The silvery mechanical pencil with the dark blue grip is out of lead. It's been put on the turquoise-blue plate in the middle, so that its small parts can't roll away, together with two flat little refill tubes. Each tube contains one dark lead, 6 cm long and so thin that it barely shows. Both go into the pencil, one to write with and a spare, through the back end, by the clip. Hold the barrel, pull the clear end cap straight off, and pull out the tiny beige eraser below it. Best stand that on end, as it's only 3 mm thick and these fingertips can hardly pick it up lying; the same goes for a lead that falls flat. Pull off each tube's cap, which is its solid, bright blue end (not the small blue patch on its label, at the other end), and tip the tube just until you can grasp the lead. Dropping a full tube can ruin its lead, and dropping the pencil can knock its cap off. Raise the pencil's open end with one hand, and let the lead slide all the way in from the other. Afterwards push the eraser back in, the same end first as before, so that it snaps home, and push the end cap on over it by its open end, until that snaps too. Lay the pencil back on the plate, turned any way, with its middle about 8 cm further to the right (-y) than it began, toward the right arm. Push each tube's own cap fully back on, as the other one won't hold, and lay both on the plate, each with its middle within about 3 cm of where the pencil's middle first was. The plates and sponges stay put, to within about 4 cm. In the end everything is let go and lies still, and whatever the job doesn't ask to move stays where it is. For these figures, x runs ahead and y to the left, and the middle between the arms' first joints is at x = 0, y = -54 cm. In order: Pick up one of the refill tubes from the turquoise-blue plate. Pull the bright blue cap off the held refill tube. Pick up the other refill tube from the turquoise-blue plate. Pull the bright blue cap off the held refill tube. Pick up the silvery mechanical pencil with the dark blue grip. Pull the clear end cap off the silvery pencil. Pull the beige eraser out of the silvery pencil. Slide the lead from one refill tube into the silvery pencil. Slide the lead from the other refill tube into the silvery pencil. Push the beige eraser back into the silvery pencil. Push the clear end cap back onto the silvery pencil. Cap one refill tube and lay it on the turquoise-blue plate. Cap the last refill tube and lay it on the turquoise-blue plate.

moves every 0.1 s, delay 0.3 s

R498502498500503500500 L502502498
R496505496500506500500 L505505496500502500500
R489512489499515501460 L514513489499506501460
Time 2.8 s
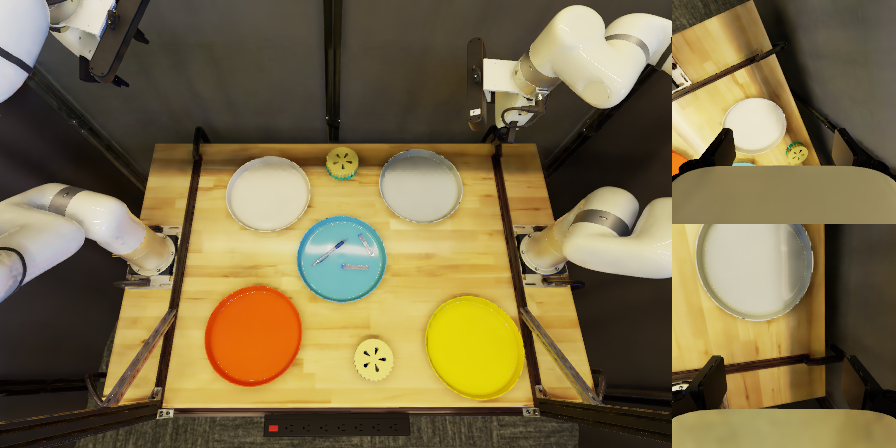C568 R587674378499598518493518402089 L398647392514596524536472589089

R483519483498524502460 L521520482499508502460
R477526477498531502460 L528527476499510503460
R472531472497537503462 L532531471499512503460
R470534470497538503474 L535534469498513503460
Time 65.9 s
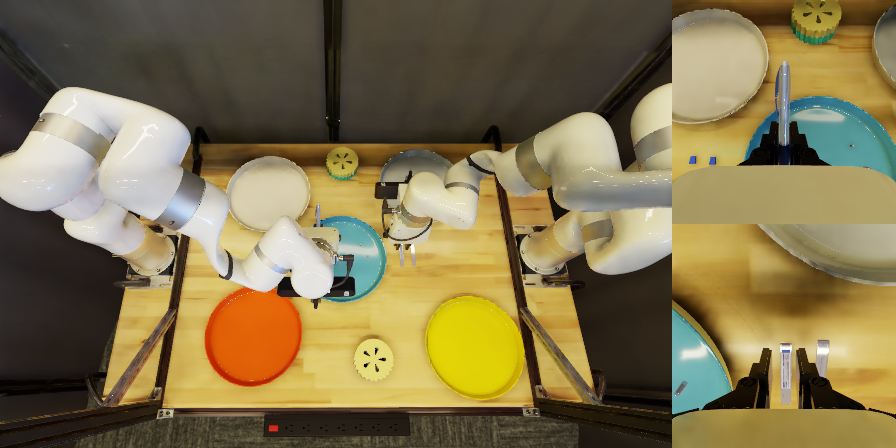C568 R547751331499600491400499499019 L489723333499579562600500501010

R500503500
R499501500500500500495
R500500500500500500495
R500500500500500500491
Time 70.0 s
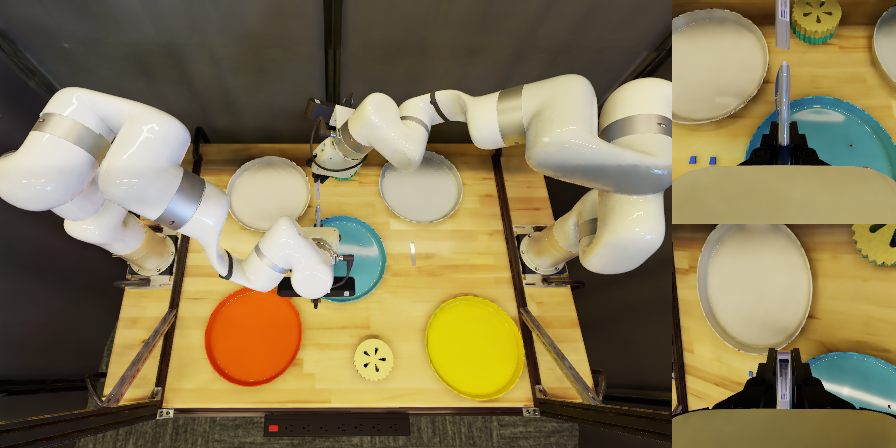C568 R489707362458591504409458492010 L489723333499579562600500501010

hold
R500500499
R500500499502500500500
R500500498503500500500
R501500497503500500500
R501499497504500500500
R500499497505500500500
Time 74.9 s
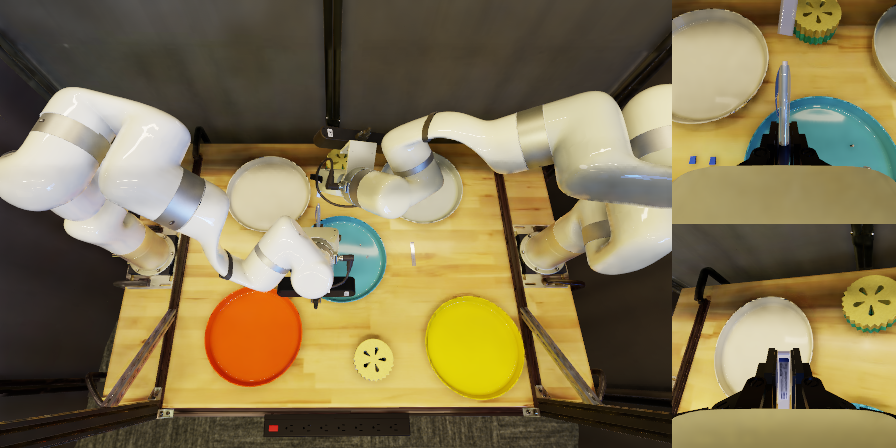C568 R492698360457571556411459483010 L489723333499579562600500501010

R503499502
R507498503
R516503500497500498500
R524509497494500496500
R533520490489500493500
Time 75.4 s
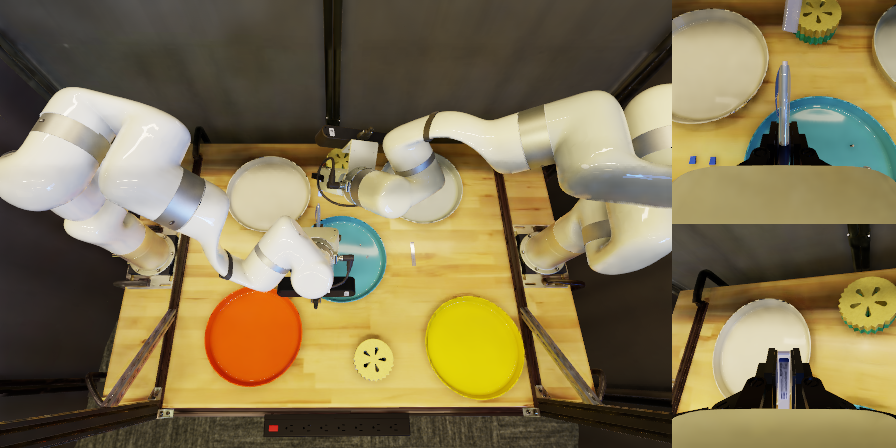C568 R493698361457571556410459483010 L489723333499579562600500501010

R539529482486500490500
R542535478485500489500
R542537476484500489500
R544537476483501489500
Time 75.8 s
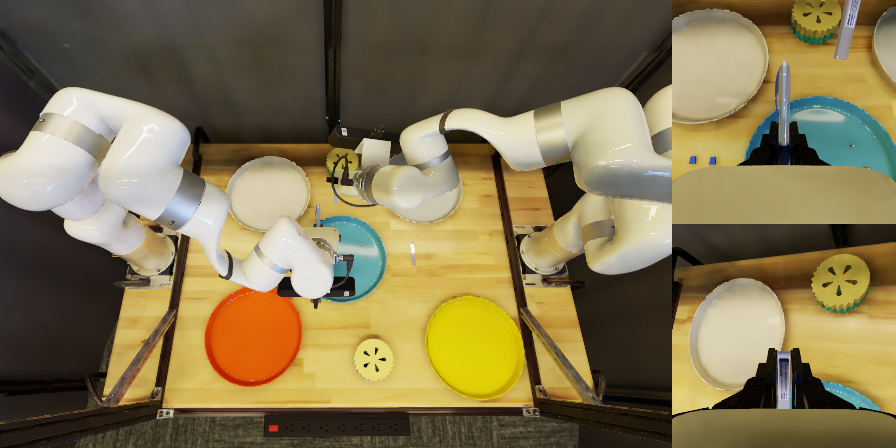C568 R506706356465583543406466489010 L489723333499579562600500501010

R544537476483500489500
R543537477484500489500
R544538476484501488500
R542537477485500488500
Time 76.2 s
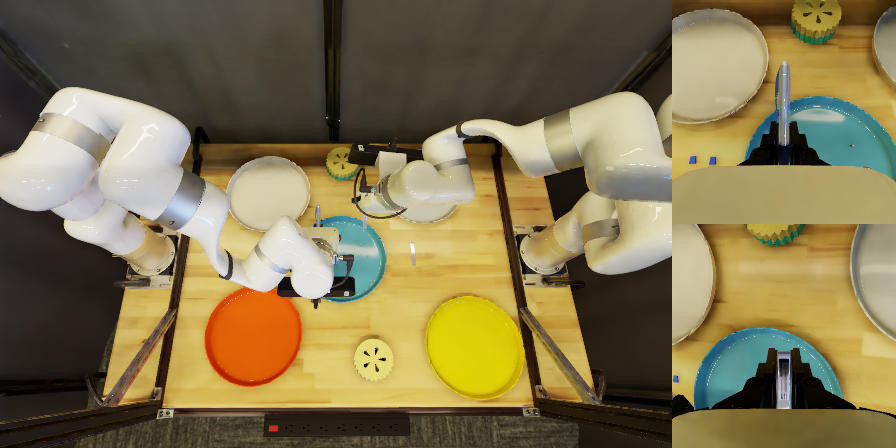C568 R524722345480596520402480495010 L489723333499579562600500501010

R539536479486500489500
R530536484490501492500
R522536489493500495500
R514532493497500497500
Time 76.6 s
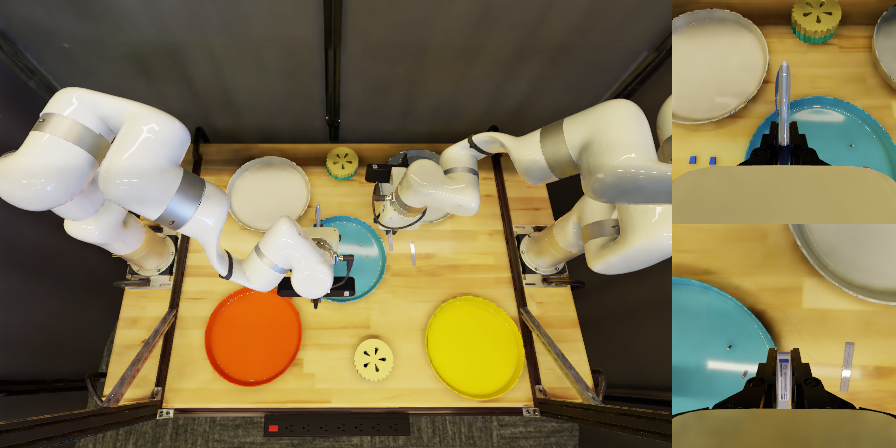C568 R541737335496600496400495498010 L489723333499579562600500501010

R509528497
R506519498
R504513499
R501507499
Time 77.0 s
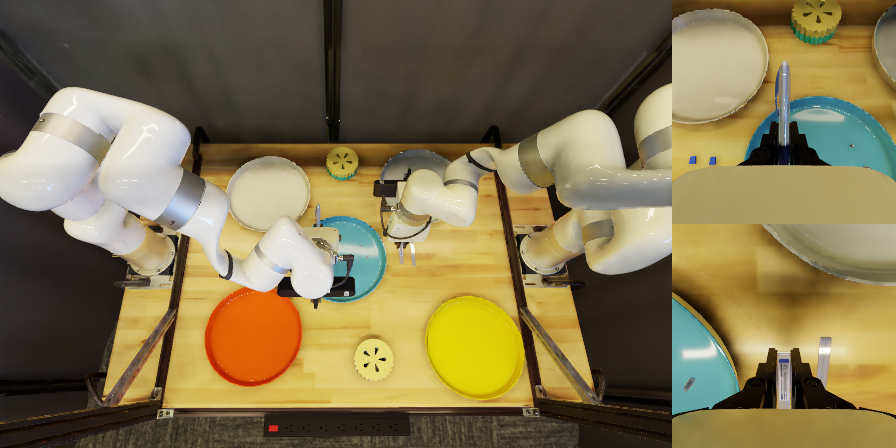C568 R546750332499600491400499499010 L489723333499579562600500501010

R501504500
R500501500499500500514
R500500500499500500512
R500500501500500500509
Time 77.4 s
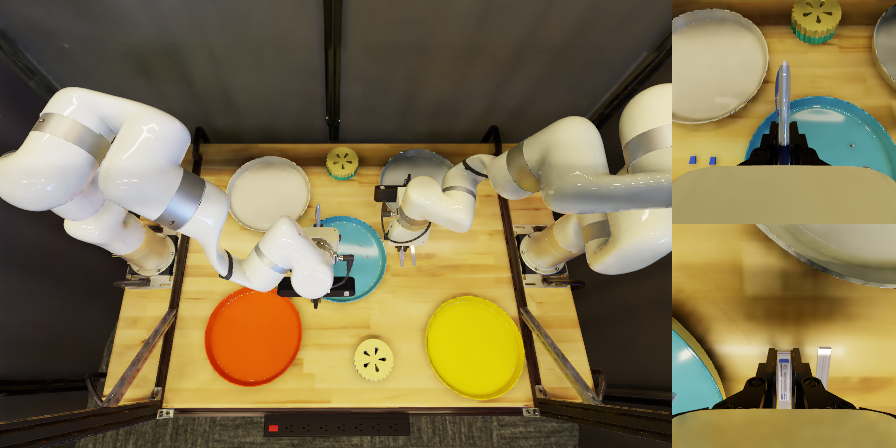C568 R547753331500600491400500499010 L489723333499579562600500501010

hold
hold
hold
hold
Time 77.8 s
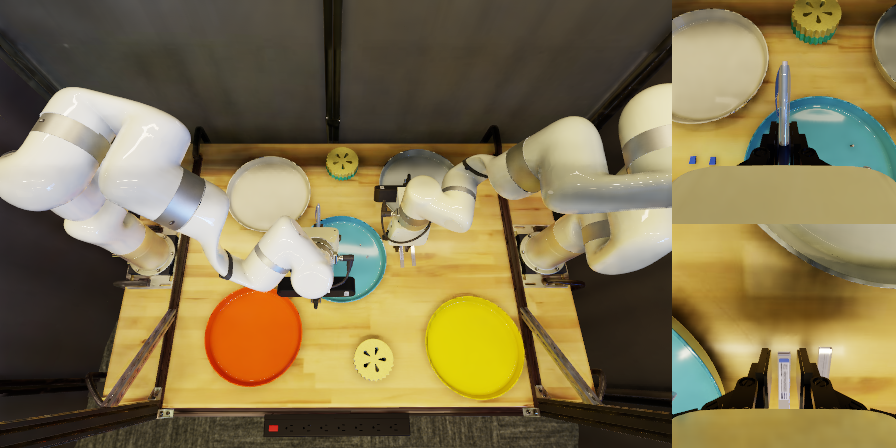C568 R547753331500600490400500499021 L489723333499579562600500501010

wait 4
R500498500
R500496500
R502490500
R505485500
R513485501
R520487502
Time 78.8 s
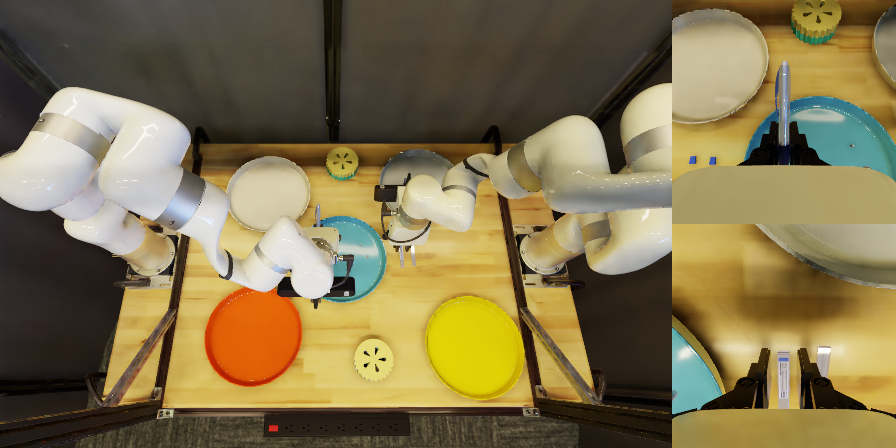C568 R548752331501600490400501499021 L489723333499579562600500501010

R518494501
R511500501
R505501501
hold
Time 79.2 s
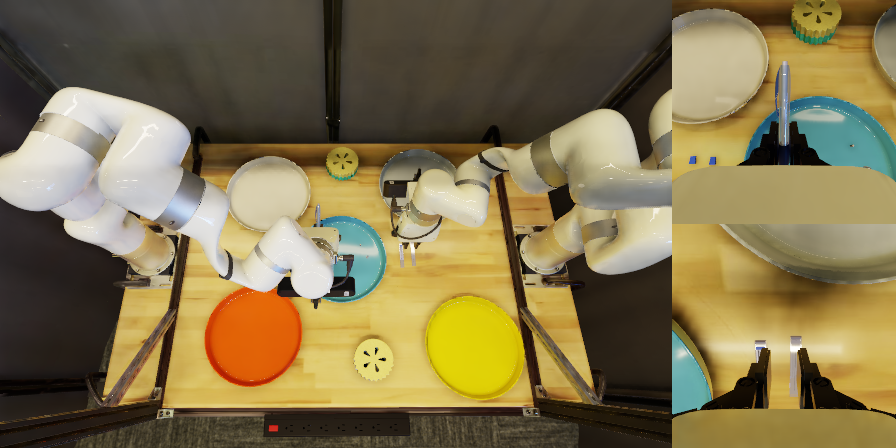C568 R554747332500600490400500499021 L489723333499579562600500501010

hold
hold
hold
R500503500
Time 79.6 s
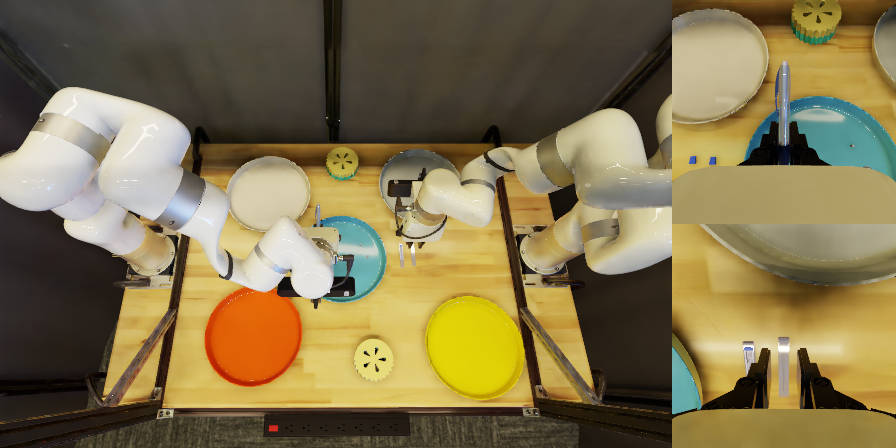C568 R555747332500600490400500499021 L489723333499579562600500501010

R500506500
R501511499
R501515499
R502513499
R502509499
R500504499
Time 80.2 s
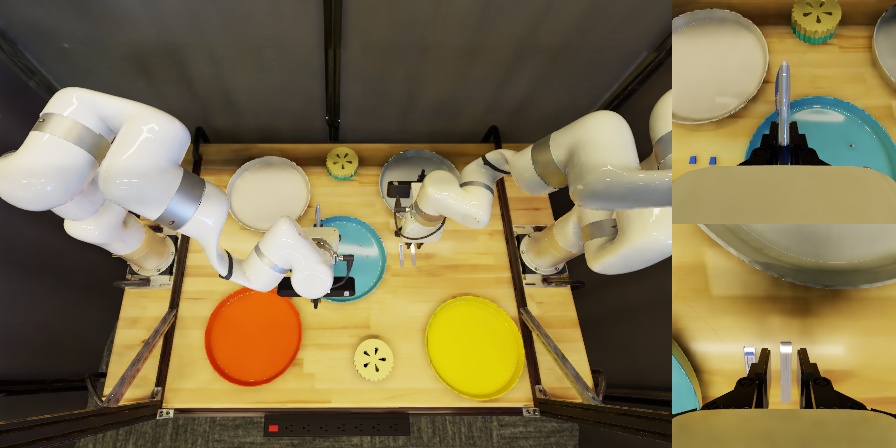C568 R555751332500600490400500499021 L489723333499579562600500501010

R500502499
R500501500500500500495
R500501500500500500495
R500501500500500500490
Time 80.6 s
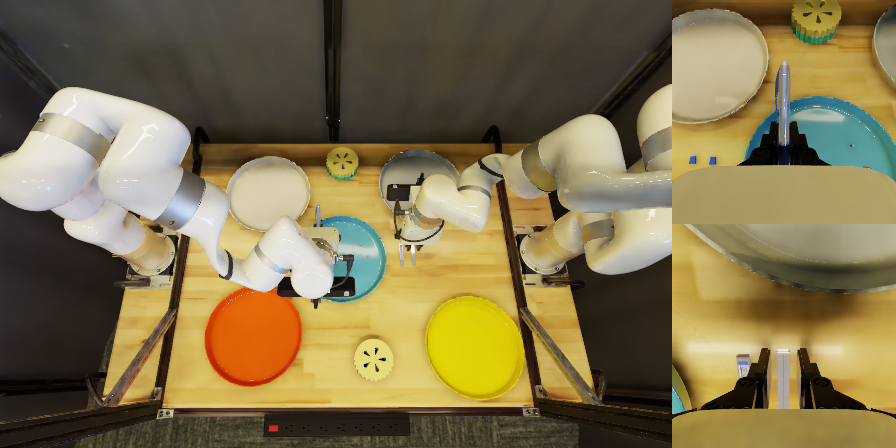C568 R555753332500600490400500499021 L489723333499579562600500501010

R500500500500500500491
R500500500500500500492
R500500500500500500494
R500500500500500500495
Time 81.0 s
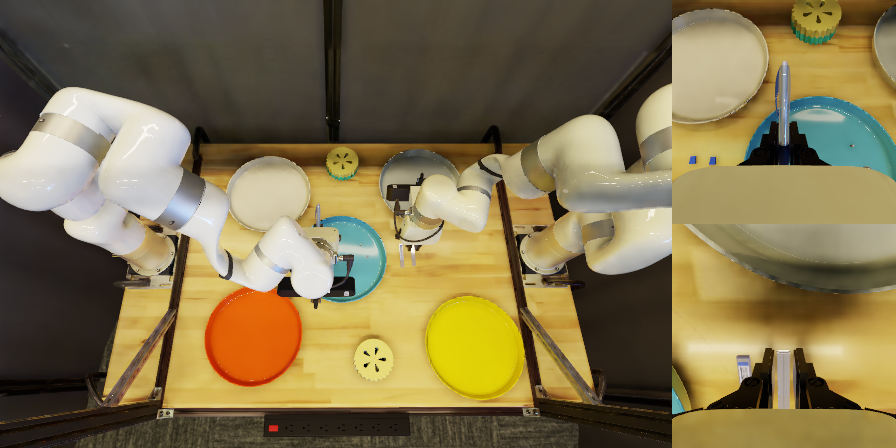C568 R556754332500600490400500499011 L489723333499579562600500501010

R500500500500500500495
R500500500500500500505
hold
hold
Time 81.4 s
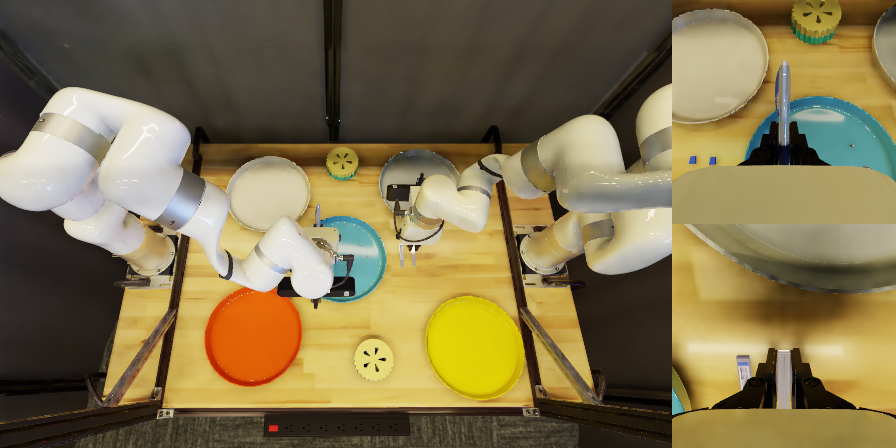C568 R556754332500600490400500499010 L489723333499579562600500501010

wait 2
R500498500
R500497500
R500490500
R500483500
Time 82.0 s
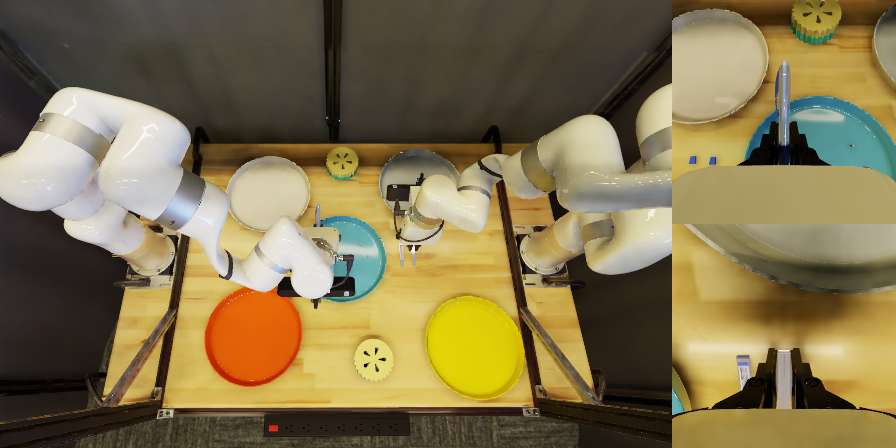C568 R556753332500600490400500499010 L489723333499579562600500501010

R493472503501500502500
R489466506501500503500
R474464514501500506500
R463466520501500509500
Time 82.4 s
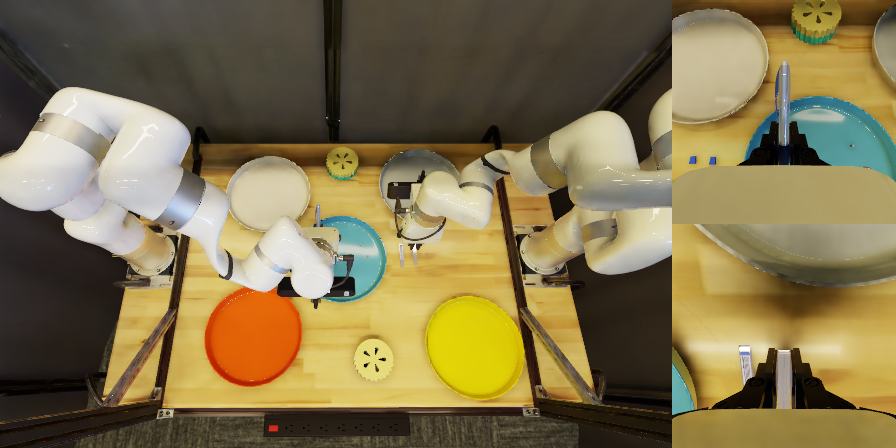C568 R556747332501600491400501499010 L489723333499579562600500501010

R457468524502500510500
R454470526502500510500
R453471527502499511500
R453471527502500511500
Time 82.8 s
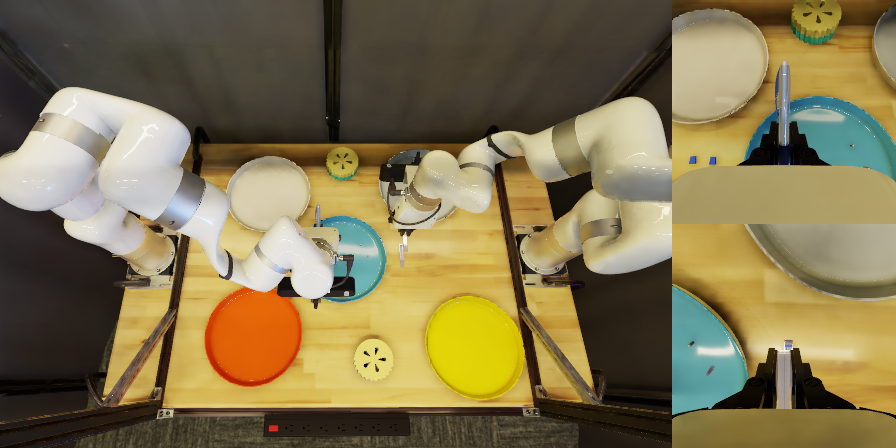C568 R542733340490599493401490498010 L489723333499579562600500501010

R453471527502500510500
R453471527502500510500
R454471527501500510500
R455472527502500510500
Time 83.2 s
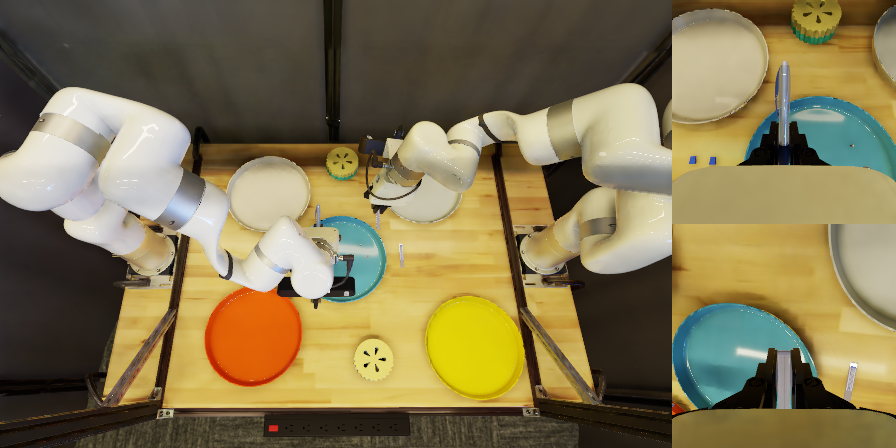C568 R523720351475597495403475496010 L489723333499579562600500501010

R459478522503500508500
R463483516502500507500
R467491507503500504500
R470497501505500501500
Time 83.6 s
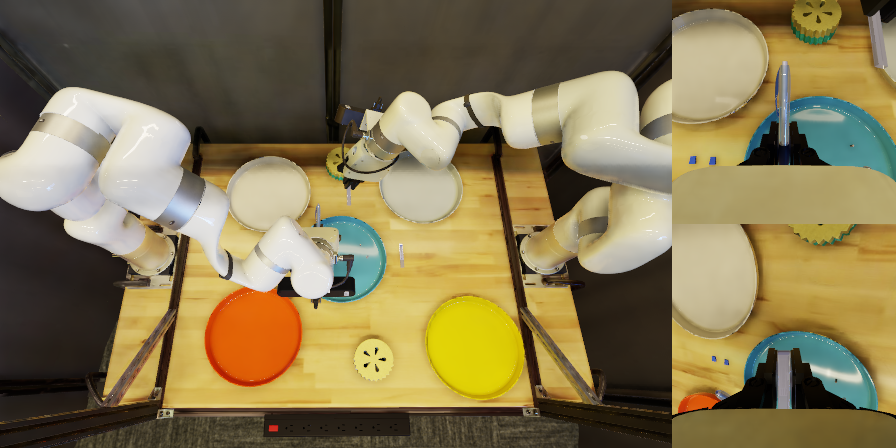C568 R504709361461592498408461495010 L489723333499579562600500501010

R475501495504499501500
R481502495503500500500
R489503496
R494502497
